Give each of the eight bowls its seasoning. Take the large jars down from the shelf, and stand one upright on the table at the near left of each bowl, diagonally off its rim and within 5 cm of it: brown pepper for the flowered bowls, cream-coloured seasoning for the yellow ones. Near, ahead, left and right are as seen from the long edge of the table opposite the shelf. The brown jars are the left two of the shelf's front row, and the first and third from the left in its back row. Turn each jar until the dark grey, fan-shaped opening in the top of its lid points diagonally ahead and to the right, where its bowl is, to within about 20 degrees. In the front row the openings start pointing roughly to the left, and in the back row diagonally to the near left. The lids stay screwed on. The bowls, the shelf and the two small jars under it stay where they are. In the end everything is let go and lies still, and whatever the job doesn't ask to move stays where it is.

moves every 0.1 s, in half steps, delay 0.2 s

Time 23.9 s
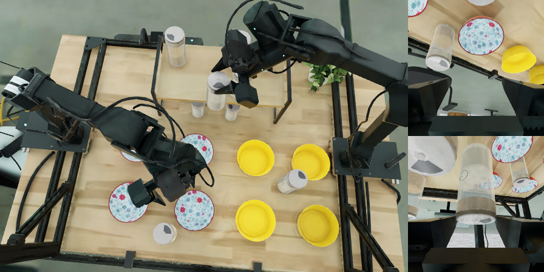C571 R509660340426566492511500401056 L487683272530585457585497553079

R569522370500432500490 L539464587493428493500
R571526372500432500490 L542466589495428490500
R574528373502430500490 L542466589495428488500
R578532375502430498490 L544468591495428486500
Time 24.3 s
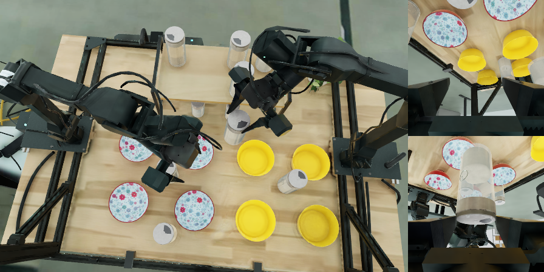C571 R521662314437566459555500416056 L495675288552581474550496587079

R578536377500430498490 L544470593495428486500
R578540379500430500490 L546474592497432484500
R576540381500430500490 L546476590499434484500
R575542387500430500490 L545480586501436484500
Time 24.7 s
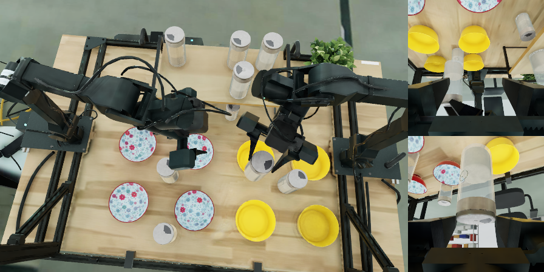C571 R538669285468566433590500457056 L506668309566575507495495600079

R573546391502430498490 L545480584503438484500
R572548398502434498490 L543484581505444484500
R568546404500438500490 L541486577504448482500
R563546414500444500490 L536488569507452483500
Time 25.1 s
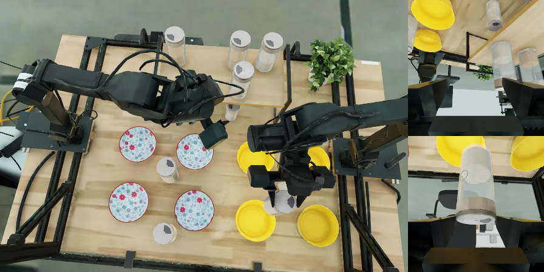C571 R551676265499566425600500499056 L514665324565568534457496590079

R558546421500446498490 L534490565509456485500
R550544431500454498490 L529492558509462485500
R545540440500460500490 L526494550509468487500
R534532455500470500490 L519496539507476491500
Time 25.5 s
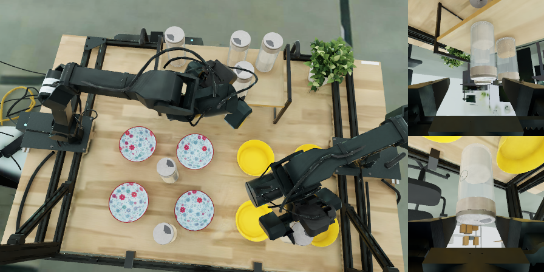C571 R565686245531566432591500542056 L523663340556557560427499569079

R525528466500476500490 L514496529505482494500
R513516483500488500490 L507500515504492496500
R505506494 L503498506
hold
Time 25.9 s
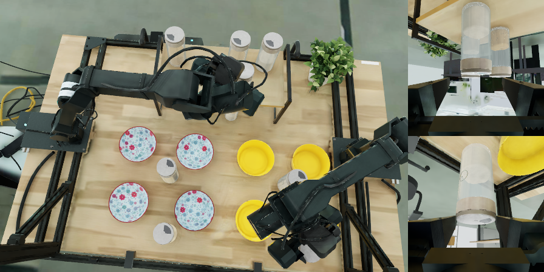C571 R572692237544566440580501559056 L527662347549551571418500557079

hold
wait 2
R502514500500494498490 L507510511
R500528500500488498490 L516518521
R498540502500484500490 L523526532
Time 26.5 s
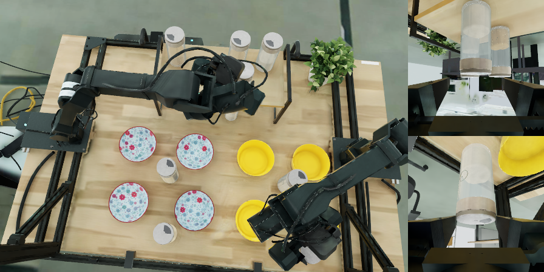C571 R572693236545566440580501560056 L527662348549550571417501556079

R500544502500482502490 L527532534
R500540500502484502490 L523528530
R502532500502486500490 L518522523
R502522502500492500490 L511514513500500502460
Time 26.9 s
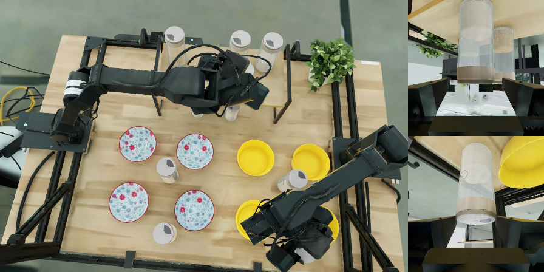C571 R572700237551566445573501568056 L531667354549550571417501556079

R500516502500494500490 L507508507500500500460
R500510502500496500525 L502504504500500500460
R500508500502498500525 L502504502500500500460
R500506502502500500522 L500504502500500500460
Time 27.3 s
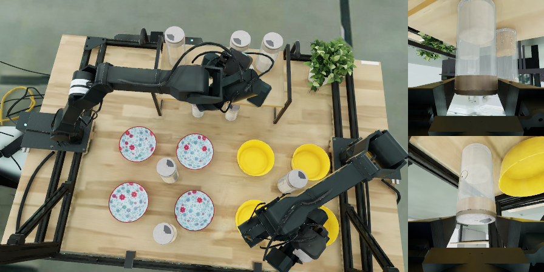C571 R572704237554566448569501572057 L533670357549550571417501556055

R500504502 L500502500500500502460
R498498504502504498500 L500498500
R496492504500508498500 L500490500500502500490
R493484507500514500500 L502480500500508498490
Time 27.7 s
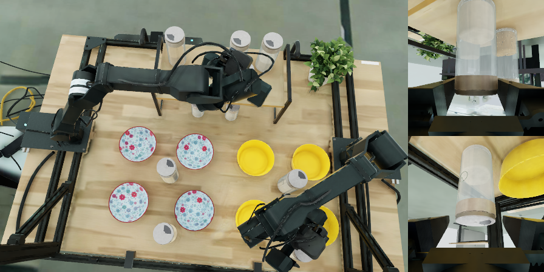C571 R572704237554567448569501573079 L533670357549550571417500556055

R489478509500520500500 L502472500500510498490
R489478511500520500500 L500468500502510498490
R489480511500518498500 L498470500502510500490
R495490506500510498500 L500480500500506500490
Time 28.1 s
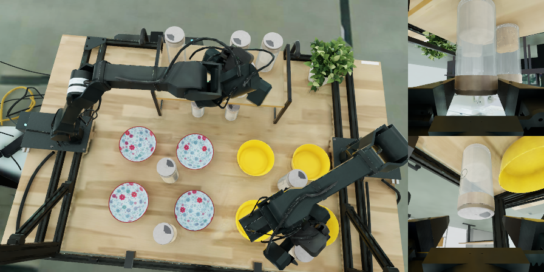C571 R570700238548566443576501565079 L534667357552551569420500560055

L500490500
L500496500
hold
hold
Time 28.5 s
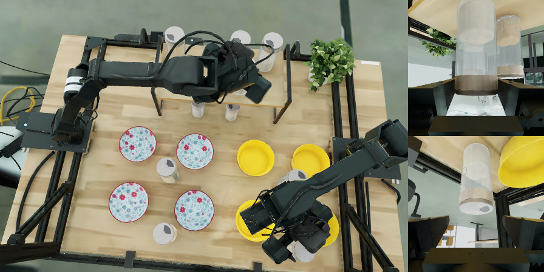C571 R569698239545566440580500560079 L534664356555551567423500564055

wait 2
R497494516504512500500 L501496484500508498490
R497484530506522501500 L501494468500516498490
R494474551508538501500 L503494446502526500490
R495470561508546501500 L504492431502532500490
R492466573510558499500 L501494418502540500490
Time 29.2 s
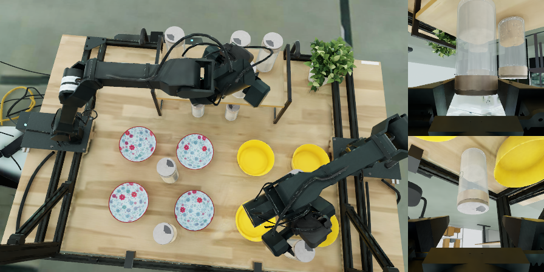C571 R569696243538568437586499552079 L534664352559550563427501569055

R495464581510564499500 L502494407502544500490
R496462591510572497500 L499498396502550500490
R498462595510578497500 L499500388502556500490
R500464598508582497500 L498504380502560500490
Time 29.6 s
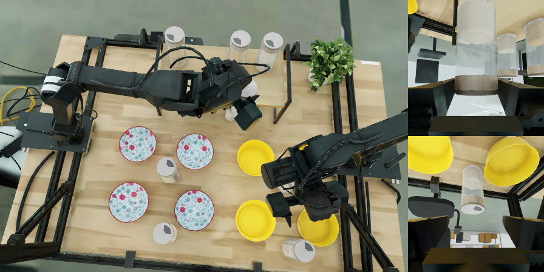C571 R567689258511573432599497513079 L534663335574550544449500586055

R502466600506582497500 L497506374502564498490
R505468602506582496500 L495512370502566498490
R507468602504582496500 L495516366502568500490
R509470602502582496500 L492518364502568500490
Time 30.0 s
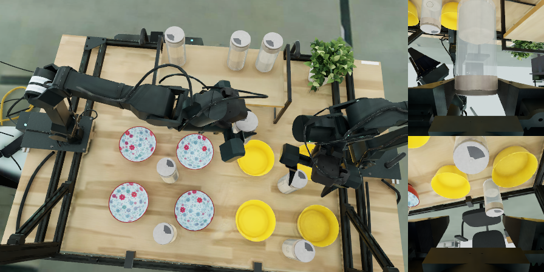C571 R567682278476577441591496458079 L533664311586550509489500599055

R511472601502582496500 L490524364502568498490
R513472603504584496500 L489530366502568498490
R515470603504584496500 L485534369502568498490
R519472603502582496500 L484538377502566498490
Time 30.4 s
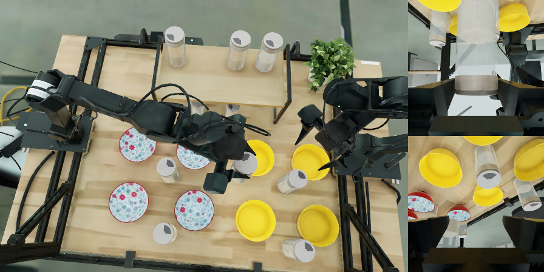C571 R569677299450579465553495415079 L532669284581550469536500593055

R519474603502582498500 L482538381502564498490
R522476598502580498500 L481544391502558500490
R524476596502578500500 L479546399502554498490
R526480588502572500500 L481550413502550498490
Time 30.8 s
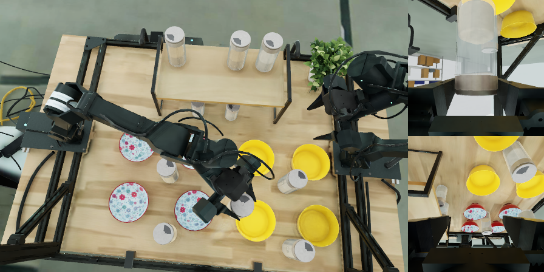C571 R572671320442581499498497400079 L528677260559550437573500568055

R523482578502564500500 L482552425502546498490
R519486563502552500500 L483554441502538500490
R516490551502540500500 L486552455500532500490
R508494527500522500500 L492548477500524498490
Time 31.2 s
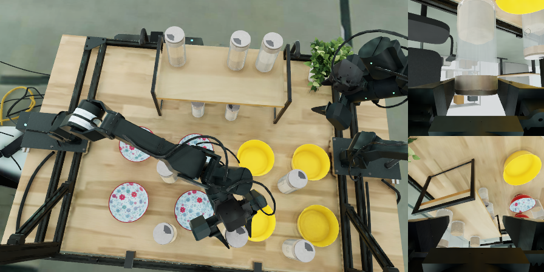C571 R577668337449582527452499412079 L524688243535550421591500541055

R503496510500508500500 L497544490500522498490
L498544498500518500490
L500540500500518500490
L498532498500516500490
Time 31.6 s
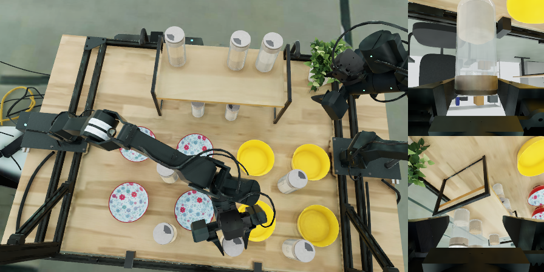C571 R579667342454582534441500420079 L522697239523550416597500526055

L498526498500512500490
L500518500500508498490
L498514500
L498504500
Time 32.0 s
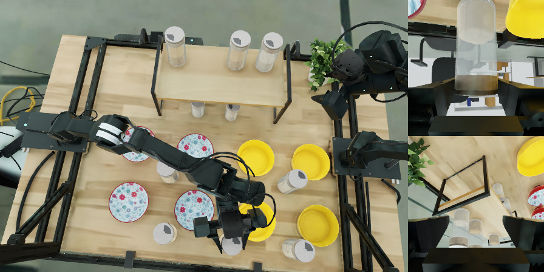C571 R579667342453582534441500419079 L522705239513550415599500515055

hold
hold
hold
L502500500502500502525
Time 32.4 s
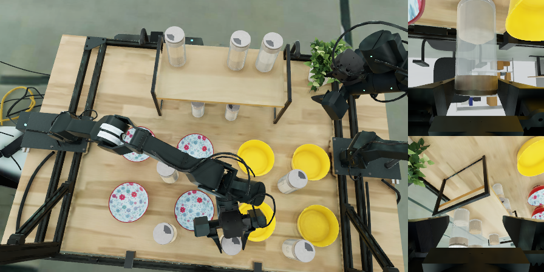C571 R579667342453582534441500419079 L522706239512550414599500514055

L500502500502500502525
L500500502500500500522
L500500500500500500505
L500494502500496500500
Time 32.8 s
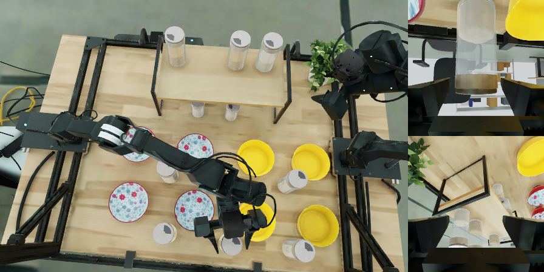C571 R579667342453582534441500419079 L522706239512550414599500514076

L499488506500492500500
L499482512500486500500
L499474516498482500500
L500470518498480500500
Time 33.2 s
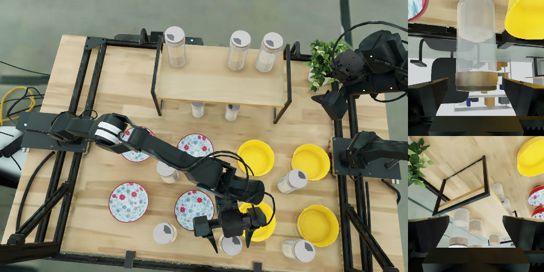C571 R579667342453582534441500419079 L522704240515550415598500517079

L500470520500480502500
L501466532502480504500
L504464546502478504500
L505460564504474506500
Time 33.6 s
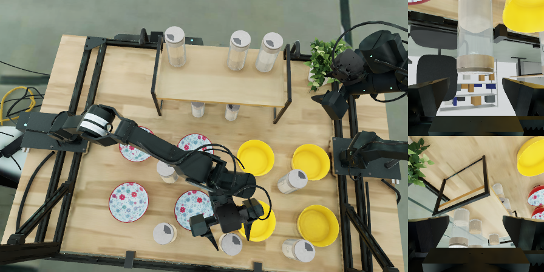C571 R579667342453582534441500419079 L522698243526550418595500530079

L506462574507470507500
L505458588507466507500
L504460596507462507500
L503460606505458508500
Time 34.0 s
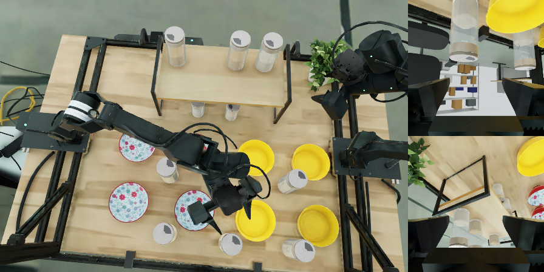C571 R579667342453582534441500419079 L523689256539554426588501547079

L504458614505454508500
L500458618505452508500
L501458624505450508500
L497460629503448506500
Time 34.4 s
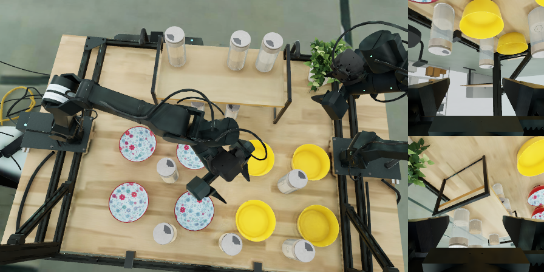C571 R579667342453582534441500419080 L524680277556559442570502571079

L495460631503448506500
L493464633502446504500
L493466633502446504500
L493468633500446502500
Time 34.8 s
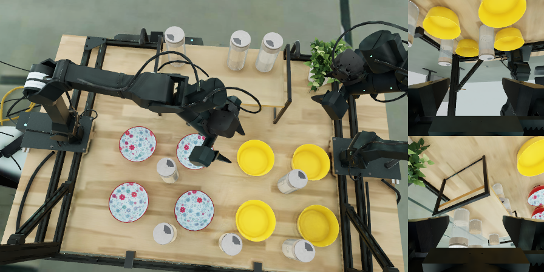C571 R579667342453582534441500419080 L524672303571563468541502591079

L491470631500446502500
L491472627500448500500
L491474627500448500500
L492478619500452500500
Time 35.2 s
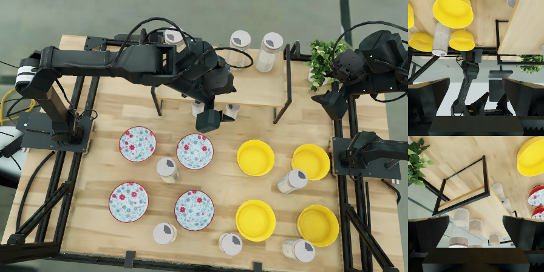C571 R579667342453582534441500419080 L522665330576564496504501600079

L494484615500454500500
L497492603500458500500
L498494597500462500500
L503502584500468498500
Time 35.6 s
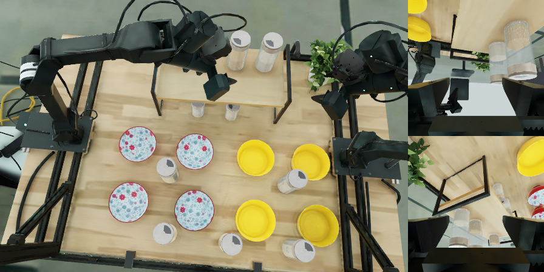C571 R579667342453582534441500419080 L521661353574564522472500596079

L506504576500474498500
L509510559500480498500
L512510545500484500500
L508508523500492500500
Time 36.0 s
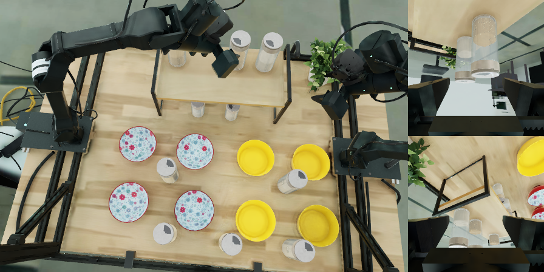C571 R579667342453582534441500419080 L522661370568563537452500588079

L503502508
hold
hold
hold
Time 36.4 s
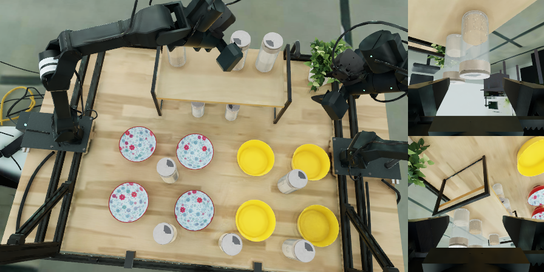C571 R579667342453582534441500419080 L523662375566563541447500585079

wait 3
L513510507
L523522514
L536530519
L540532523
L534526519
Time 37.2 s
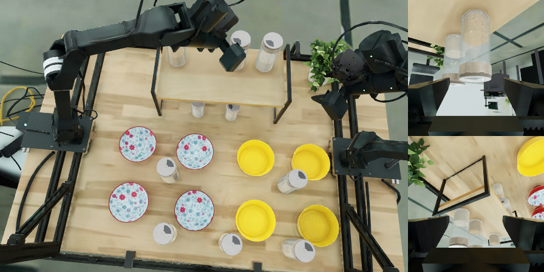C571 R579667342453582534441500419080 L525664376566563541447500585079

L527520514
L517512511500500500460
L508506505500500500460
L504500504500500500460
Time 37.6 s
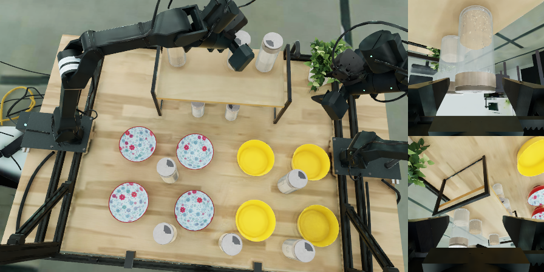C571 R579667342453582534441500419080 L532670379566563541447500585073

L502500500500500500460
L502500502500500500460
L500502500500500500460
L500494500500502498490
